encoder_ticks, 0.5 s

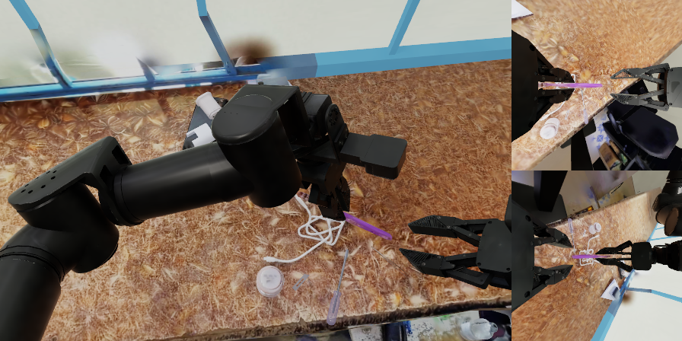R joints -5 -43 -3 -127 -1 46 81, 400 -195 136, 19 69 -69, 97 -26 0, 44. L joints -63 18 -64 -101 -10 57 -84, 433 -70 123, -11 -41 -91, -97 26 0, 14. Camera 165 22 740, 45 11 -89, 23 -97 0
1996,1556,2013,605,2037,2568,2974,44,1330,2255,1321,902,1930,2702,1090,14

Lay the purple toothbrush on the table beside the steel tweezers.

1944,1581,2096,599,2060,2613,2939,44,1330,2255,1321,902,1930,2702,1090,0
